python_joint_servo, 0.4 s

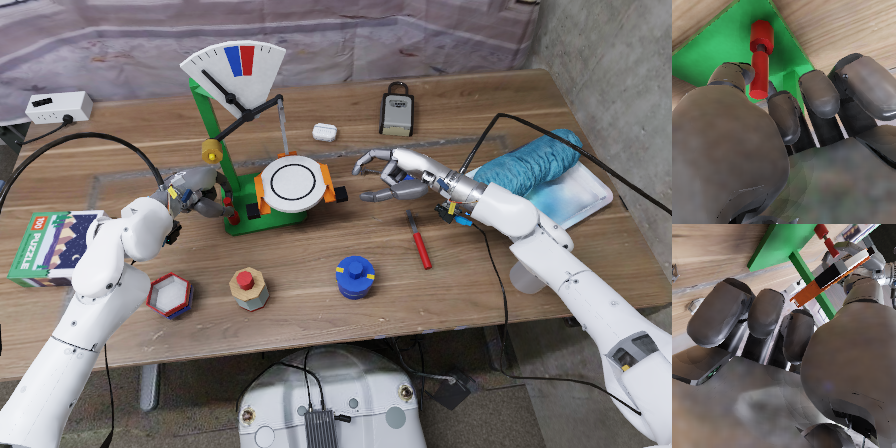R joints -41 -45 -29 -73 13 38 24, 546 -115 153, -9 90 -42, -99 -10 -1, 46, tips -48 -137 237, -46 -193 238, -14 -136 142, 7 -136 145, 23 -142 130. L joints 46 39 23 -107 38 20 -32, 587 159 77, 5 -33 -94, 98 19 -1, 12, tips -33 153 227, -34 176 229, -12 139 144, 10 141 147, 28 145 133. Camera 98 -4 788, 50 -7 -86, -13 -99 0
right.servo_j([-0.717, -0.781, -0.514, -1.266, 0.227, 0.671, 0.415])
right.gripper.move(0.046)
right.move_thumb(-0.048, -0.137, 0.237)
right.move_index(-0.046, -0.193, 0.238)
right.move_middle(-0.014, -0.136, 0.142)
right.move_ring(0.007, -0.136, 0.145)
right.move_little(0.023, -0.142, 0.130)
left.servo_j([0.807, 0.673, 0.401, -1.871, 0.665, 0.343, -0.557])
left.gripper.move(0.012)
left.move_thumb(-0.033, 0.153, 0.227)
left.move_index(-0.034, 0.176, 0.229)
left.move_middle(-0.012, 0.139, 0.144)
left.move_ring(0.010, 0.141, 0.147)
left.move_little(0.028, 0.145, 0.133)

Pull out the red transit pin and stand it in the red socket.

right.gripper.move(0.047)
left.servo_j([0.812, 0.668, 0.409, -1.847, 0.668, 0.328, -0.532])
left.gripper.move(0.000)
left.move_thumb(-0.033, 0.152, 0.227)
